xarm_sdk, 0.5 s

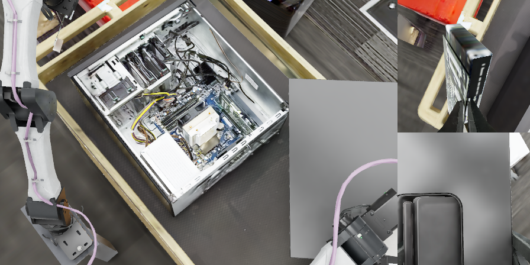R 489 -304 245, 38 -31 -87, -70 -71 -5, 75. L 353 575 288, 34 26 -90, 41 -91 -11, 3. Camera 143 -144 1202, 23 26 -94, 75 -66 0
right.set_servo_cartesian([489.4, -304.0, 244.9, -176.4, -29.2, -46.5])
right.set_gripper_position(715)
left.set_servo_cartesian([352.7, 574.8, 287.8, -173.1, -24.6, 21.4])
left.set_gripper_position(31)

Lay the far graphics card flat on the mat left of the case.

right.set_servo_cartesian([493.4, -304.2, 246.8, -175.7, -29.8, -46.8])
right.set_gripper_position(337)
left.set_servo_cartesian([358.3, 556.3, 174.1, -170.3, -0.6, 5.8])
left.set_gripper_position(0)
